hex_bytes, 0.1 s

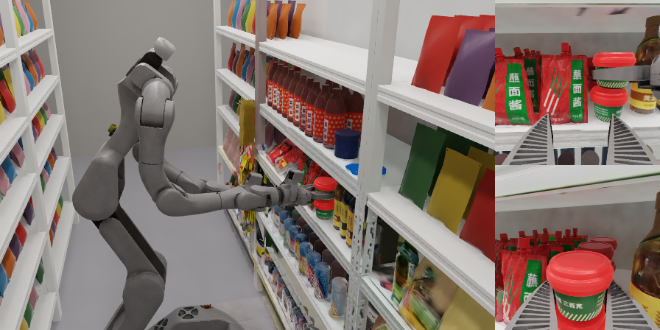R 308 747 1745, 81 17 57, 57 2 -82, 83. L 187 805 1802, 97 16 18, 18 1 -98, 93. Base. Camera 864, 0 34 94, 100 0 0

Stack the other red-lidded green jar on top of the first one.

7F980180780080080080A80080080080080080037C800800800
